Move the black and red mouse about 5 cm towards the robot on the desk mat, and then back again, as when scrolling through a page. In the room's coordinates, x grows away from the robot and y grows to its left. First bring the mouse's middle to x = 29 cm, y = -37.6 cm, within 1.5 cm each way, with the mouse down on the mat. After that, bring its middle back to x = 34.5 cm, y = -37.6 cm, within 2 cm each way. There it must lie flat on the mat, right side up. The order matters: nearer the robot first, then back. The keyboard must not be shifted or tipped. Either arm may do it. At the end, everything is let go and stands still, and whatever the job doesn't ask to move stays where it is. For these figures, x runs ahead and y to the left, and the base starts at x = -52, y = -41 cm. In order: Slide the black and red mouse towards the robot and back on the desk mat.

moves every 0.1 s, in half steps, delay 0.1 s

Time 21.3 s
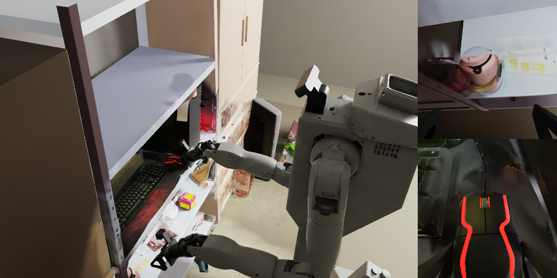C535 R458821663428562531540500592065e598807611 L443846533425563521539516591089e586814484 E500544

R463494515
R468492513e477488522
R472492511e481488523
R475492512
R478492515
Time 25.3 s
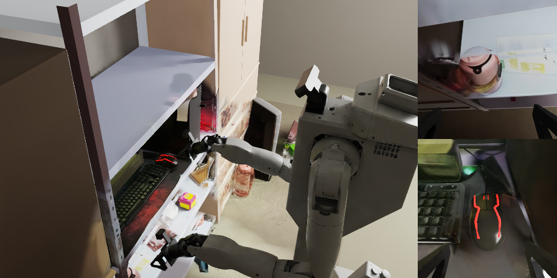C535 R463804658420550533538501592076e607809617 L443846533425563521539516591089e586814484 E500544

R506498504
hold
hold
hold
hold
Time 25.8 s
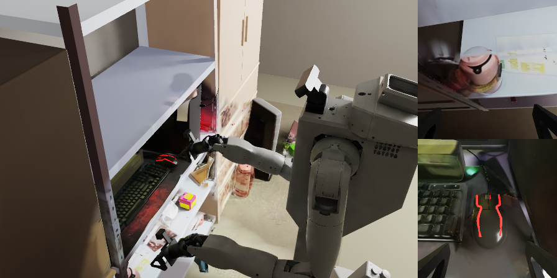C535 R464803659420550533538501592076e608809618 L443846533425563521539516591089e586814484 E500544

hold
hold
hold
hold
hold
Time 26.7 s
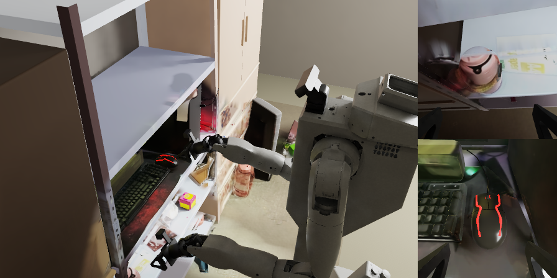C535 R464803659420550533538500592076e608809618 L443846533425563521539516591089e586814484 E500544

done
